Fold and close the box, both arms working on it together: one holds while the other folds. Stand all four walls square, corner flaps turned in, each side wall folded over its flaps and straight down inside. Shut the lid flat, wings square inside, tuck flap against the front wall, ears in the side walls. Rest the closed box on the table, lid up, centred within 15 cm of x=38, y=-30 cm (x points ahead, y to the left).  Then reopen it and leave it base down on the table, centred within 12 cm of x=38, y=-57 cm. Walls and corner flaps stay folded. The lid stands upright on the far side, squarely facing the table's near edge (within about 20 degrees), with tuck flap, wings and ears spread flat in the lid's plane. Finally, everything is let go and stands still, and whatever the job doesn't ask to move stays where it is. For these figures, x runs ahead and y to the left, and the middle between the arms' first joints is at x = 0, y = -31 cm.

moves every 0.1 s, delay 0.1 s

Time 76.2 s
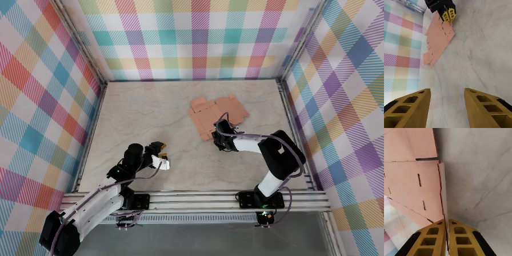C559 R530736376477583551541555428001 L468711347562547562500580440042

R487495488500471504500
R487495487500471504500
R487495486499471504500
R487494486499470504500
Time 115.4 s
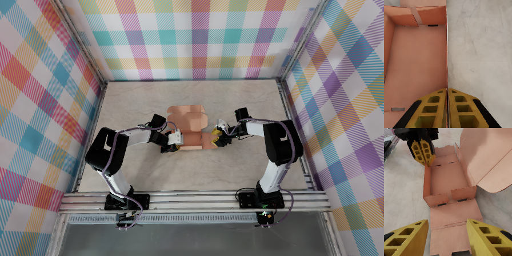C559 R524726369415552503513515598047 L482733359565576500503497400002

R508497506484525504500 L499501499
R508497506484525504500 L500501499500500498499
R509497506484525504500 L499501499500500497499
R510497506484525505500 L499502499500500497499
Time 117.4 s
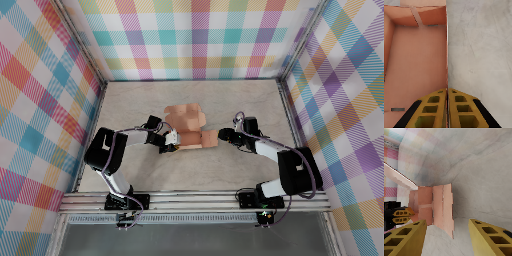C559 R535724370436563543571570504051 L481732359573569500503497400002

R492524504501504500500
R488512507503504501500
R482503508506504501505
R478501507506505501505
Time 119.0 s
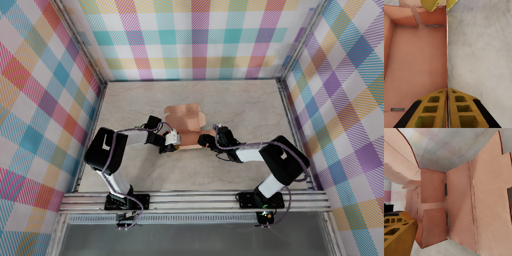C559 R513730367441564550574567501074 L481733359573568500503497400002

R491496513508508492500 L501501500500500503499
R492499512508507486500 L502502500500500507499
R493501511507507481491 L502503500500500510499
R496507509506507477491 L502503501500500513499
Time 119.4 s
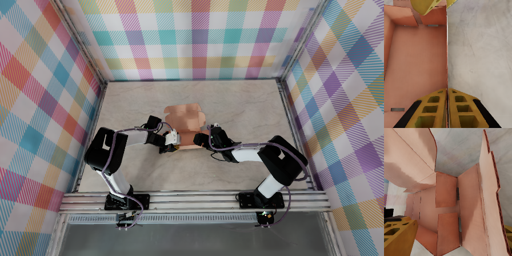C559 R508727368448565556579561503073 L481733359572569500503497400002

R503511507504506481495 L502502502500500512499
R506512506504506480500 L501501502500499509499
R506511506504505478500 L500501502500499506499
R501509506505504476492 L500500502500499505499
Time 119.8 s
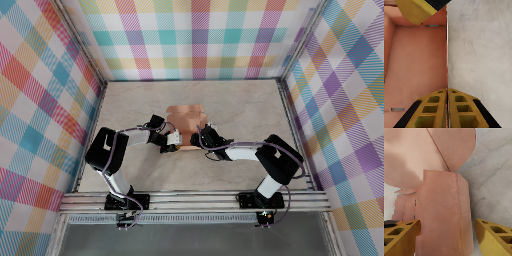C559 R506728369460571558588547503066 L482733359568573500502498400002

R499507505505504475492 L500500502500499505499
R505509505504504480500 L500500502500499505499
R506507504504503487500 L500500502500499504499
R506506505503503493500
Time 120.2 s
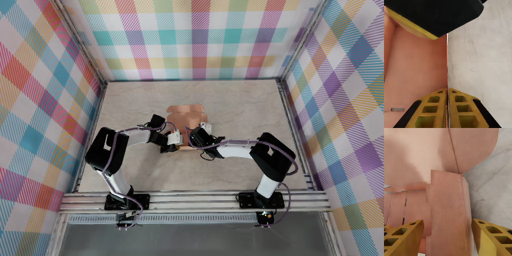C559 R505728369475576560596529503059 L482734359566575500502498400002

R505506505503503495500
R503505505503503496500
R502504506504502497500
R501503505503502498500
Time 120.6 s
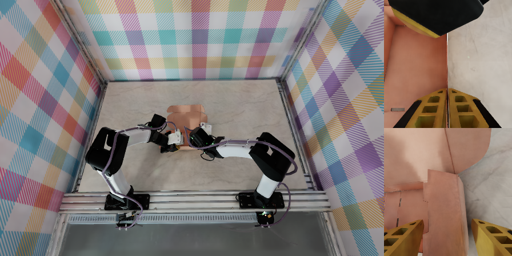C559 R506729369478576561597526502059 L481734359564577500503498400002

R499501504
R498499503
R496498503
R496497503
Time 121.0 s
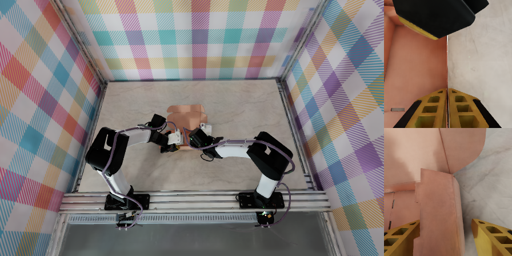C559 R507730370481576562597523502059 L481734359564577500503498400002

R497498502
R498499501
hold
hold
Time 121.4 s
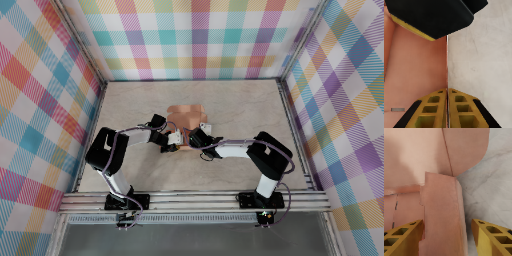C559 R506730370480575563597524502059 L481734359564577500503498400002

hold
hold
R499492501501500505500
R498484502503500511500
R497477503505501516500
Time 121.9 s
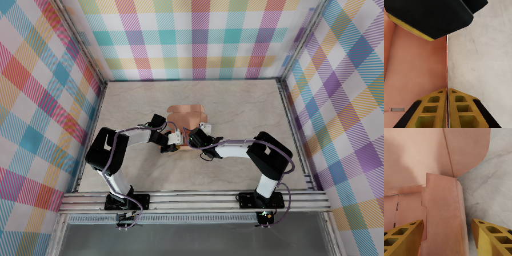C559 R505729371479574564597526502059 L481734359564577500503498400002

R497472502505501520500
R493476501504500519494
R488482502502500516494
R484492500500499514488
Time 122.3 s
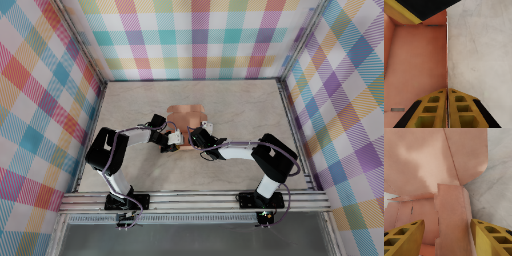C559 R505725372472569567593536502053 L481734359564577500503498400002

R481494500501499515491
R481493500501498514495
R481491499501497513500 L502500498
R482489498501496513500 L502500498
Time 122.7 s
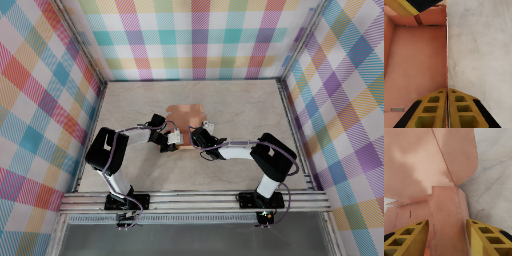C559 R505725373473568568593538499045 L481734360564577501504497400002

R484488498501496512500 L502500498
R488489498501496505500 L502500497
R493490499500495497500 L502500498
R497491499500495490500 L502500498
R500492499500495483500 L502500498
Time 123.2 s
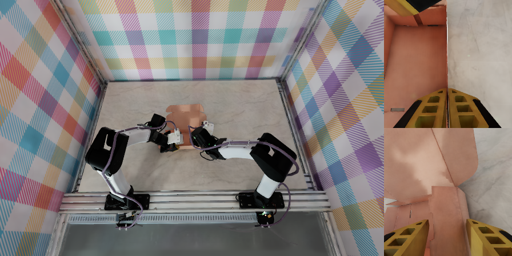C559 R504724373474568568593536500045 L481734360564577501504497400001

R507497498499496478500 L502500498
R519508496498499472500
R527515495496500468500
R529515495496500467500
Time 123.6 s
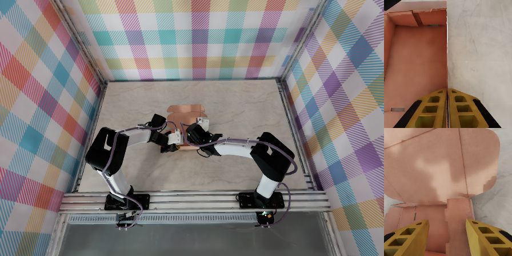C559 R503721375483570569598520503045 L481734359564577500503497400001

R525518494496500475500
R521522494495500482500
R518520493495500488500
R515520494496500491500
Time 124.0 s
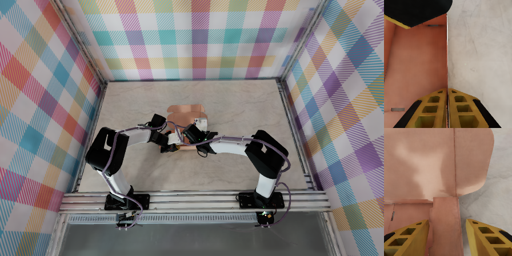C559 R506725375494573568600505503045 L482733359564577500503497400001

R514517495497500493500
R514517495498500494500
R514518495498500494489
R514519495498501495489
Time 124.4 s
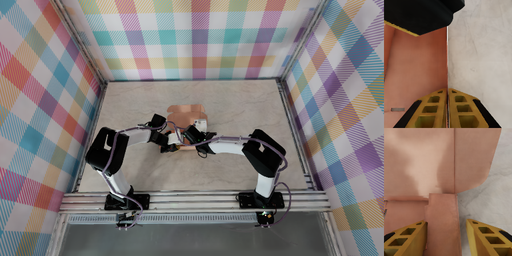C559 R507727374495574567600503504042 L482734359564577500503497400002

R514520496498501495494
R514519495498501495500
R514520494497501495487
R515520493497501494487
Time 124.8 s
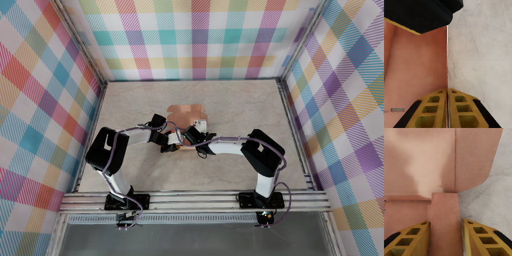C559 R506728375495573568600503504035 L481734359564577500503498400002

R515520494497501494478 L500500498
R515520493497501494478 L500500498
R515520493496501495476 L500500498
R516520493496501496490 L500500498
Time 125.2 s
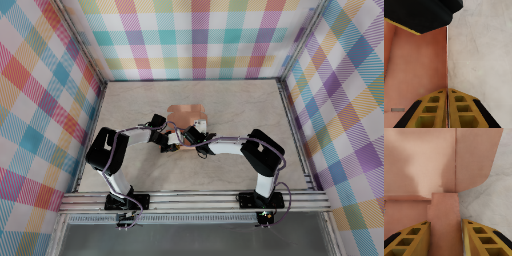C559 R506728375495573568600503504034 L481734359564577500503498400001

R516520493496501496490 L500500498
R515520492496500497490 L500500498
R514520492496500497490 L500500498
R514520491495500498490 L500500498
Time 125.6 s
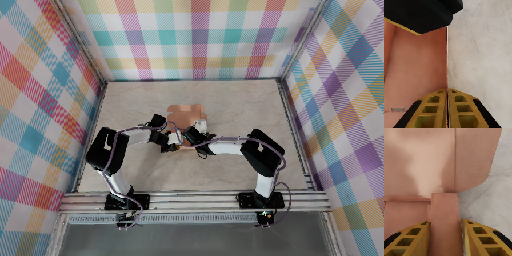C559 R506728375494572569600504504034 L481734360564577501503498400001

R514520491495500498490 L500500497
R514520490494500497490 L500500497
R514520490494500497490 L500500497
R515520490494500497490 L500500497
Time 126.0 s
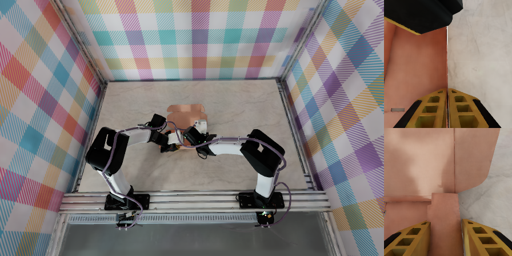C559 R506728375494571570600504504034 L481734360564577501503498400001

R515520490494500497490 L500500497
R514520490494500497490 L500500498
R515520490493500497490
R514520490493500496490
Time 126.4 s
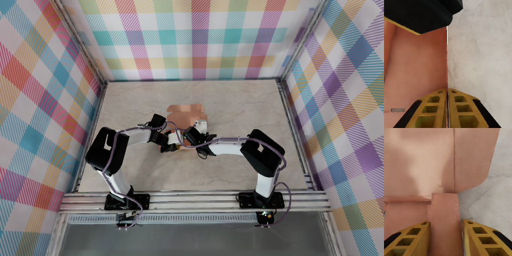C559 R506728375494571570600504504034 L481734360564577501503498400001

R514520490493500496490
R514520490493500497490
R514520490493500497490
R514520490493500496490
R514520490493500496490
R515520490493500497490
R514520490493500496490
R511515492495500497490
R507510495497500498490
R504505498498500499490
R500500500500500500490
hold
R500501501
R501501502500501500514
R500501502500501500505
R500501502500501500521
R501502501499501500514 L498501504501499502499
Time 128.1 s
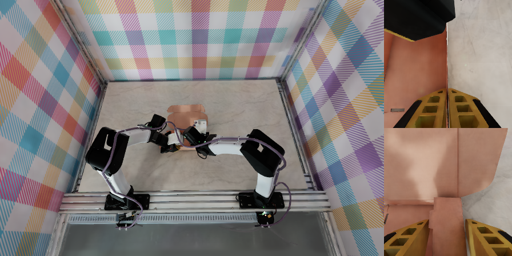C559 R506728376494571570600504504046 L482733358567575498501496400001

R500493499498500498510 L498501505502498503499
R500487496496501496500 L497502506503498504499
R502482493494501494500 L497502507503498504500
R505482488492501492500 L497502506502498504499
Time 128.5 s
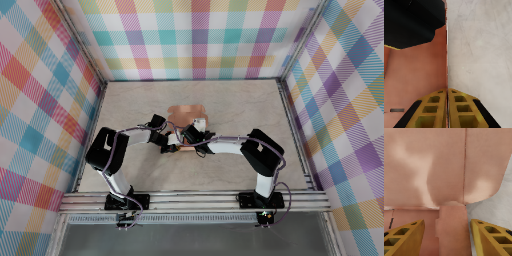C559 R504725377494571570600504504056 L482733358567574498501496400001

R511488487493500493500 L498501506502498503499
R517494487494501494500 L499500505502498502499
R521499488495501495490 L500499505
R520497490497501497490 L500500504
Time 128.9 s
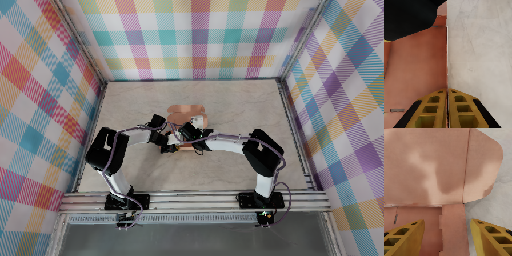C559 R504722376498574567600499504052 L482734358565576498502497400001

R521497491498501498494 L499500503
R522498491 L499500503
R519499492 L499500503
R516498494 L499500503
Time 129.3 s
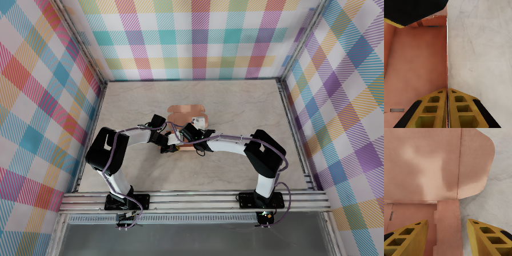C559 R506722374498574567600499504047 L482734358565576499502497400001

R514497495 L499500503
R513497494 L499500503
R512496495 L499500503
R512496495 L499500503
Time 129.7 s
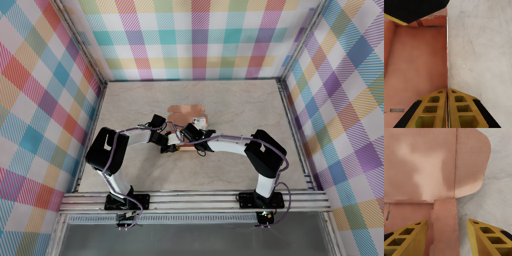C559 R507722374499575567600498504047 L482734358565576499502496400001

R509496496 L499500503
R506499496 L499500502
R504503496 L499500502
R503505496497499498500 L499500502
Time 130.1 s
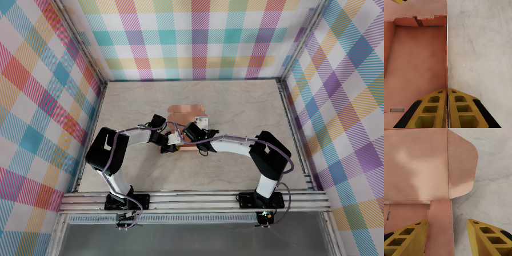C559 R509720374499574567600499503047 L482734358565576499502496400001

R502504497 L499500502
R501502498 L500499502
L500499502
L500499502
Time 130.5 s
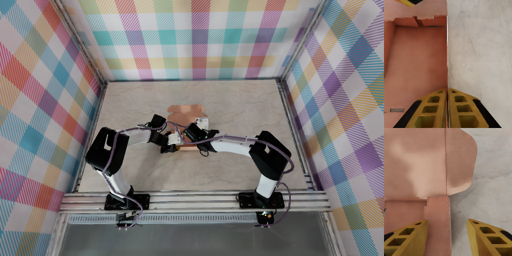C559 R510721373499575566600498504047 L482734358565576499502496400002

hold
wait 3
R500503501 L500499501502500500499
R500508500 L500499501503500500499
R501512500501501501500 L500499500504500500499
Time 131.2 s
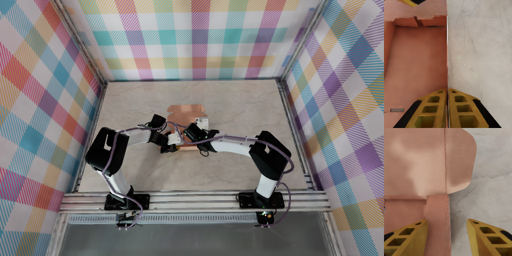C559 R510722373500576565600497504047 L481734359564577501503498400002

R500514500 L500499497504501500499
R497515502 L500500494
R494516504502501502500 L501501491
R493514505502501502500 L502501491
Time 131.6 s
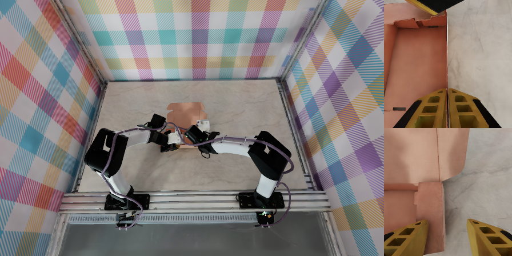C559 R512725372500576565600497504047 L481733361563578505504503400002

R494516504501501502494 L502501490
R496519503501501501494 L501501490498502498499
R497519502 L501501490498502498499
R497519503500501500493 L502501491497502498499
